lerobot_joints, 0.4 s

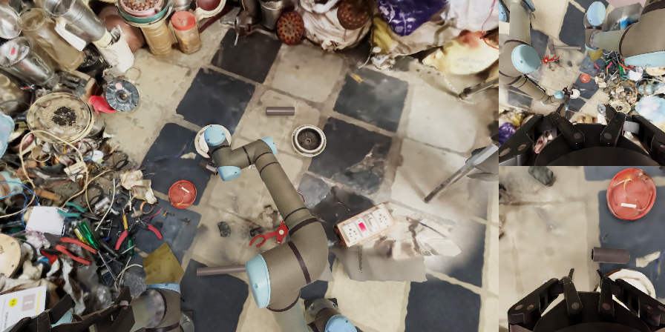R joints 109 -45 63 -109 -91 48, 686 71 81, 0 0 -100, 48 88 0, 50. L joints 0 -107 32 -15 -62 -91, 258 225 724, 47 2 -88, -3 100 1, 87. Camera 320 -19 1151, 31 -3 -95, -7 -100 0
{"right_j1.pos": 109.0, "right_j2.pos": -44.9, "right_j3.pos": 63.3, "right_j4.pos": -108.6, "right_j5.pos": -90.6, "right_j6.pos": 48.4, "right_grip.pos": 57, "left_j1.pos": 0.4, "left_j2.pos": -106.6, "left_j3.pos": 31.9, "left_j4.pos": -14.9, "left_j5.pos": -62.0, "left_j6.pos": -90.5, "left_grip.pos": 99}

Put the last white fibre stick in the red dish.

{"right_j1.pos": 97.7, "right_j2.pos": -45.0, "right_j3.pos": 70.2, "right_j4.pos": -115.6, "right_j5.pos": -90.6, "right_j6.pos": 29.8, "right_grip.pos": 58, "left_j1.pos": 0.4, "left_j2.pos": -106.6, "left_j3.pos": 31.9, "left_j4.pos": -14.9, "left_j5.pos": -62.0, "left_j6.pos": -90.5, "left_grip.pos": 99}
